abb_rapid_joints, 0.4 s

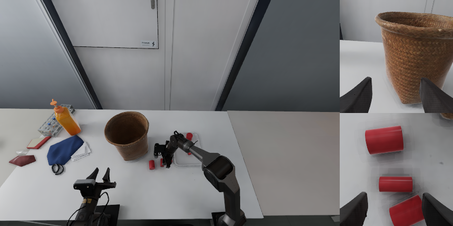R joints 40 116 -84 19 53 -66, 316 6 74, -2 29 -96, 100 3 -2, 61. L joints -2 3 -1 3 11 -11, 191 297 212, 99 0 -15, 1 -100 4, 53. Camera -59 -5 897, 68 -2 -73, 0 -100 3
T_ROB_R: MoveAbsJ [40.2,116.4,-83.5,19.1,52.9,-66.0], vmax, fine, tool0;
T_ROB_R: g_MoveTo 61.1;
T_ROB_L: MoveAbsJ [-2.3,2.8,-0.7,3.0,11.1,-11.3], vmax, fine, tool0;
T_ROB_L: g_MoveTo 53.1;

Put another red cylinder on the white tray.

T_ROB_R: MoveAbsJ [42.2,119.8,-85.3,14.9,52.3,-68.7], vmax, fine, tool0;
T_ROB_R: g_MoveTo 69.7;
T_ROB_L: g_MoveTo 53.8;
